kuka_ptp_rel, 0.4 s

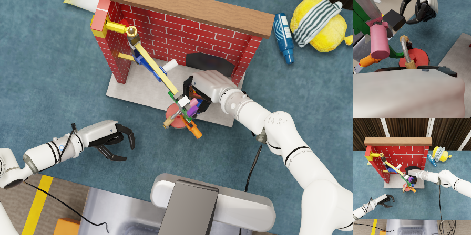R joints 83 -73 8 -69 34 -14 -64, 443 3 169, -57 45 -69, 76 60 -24, 16, tips -13 81 127, -11 121 133, -17 90 80, -35 89 75, -54 94 72. L joints -47 -74 16 -88 93 58 -60, 292 133 119, -39 -91 -14, 90 -35 -27, 27, tips 20 71 129, 23 120 135, 24 86 78, 40 87 71, 58 93 65. Camera 195 -17 1360, 17 4 -98, 21 -98 0

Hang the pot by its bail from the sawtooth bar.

R: PTP_REL {A1 -1.93, A2 0.66, A3 1.48, A4 -1.95, A5 -0.37, A6 0.98, A7 -1.59}
R: GRIP(0.0)
L: GRIP(33.3)
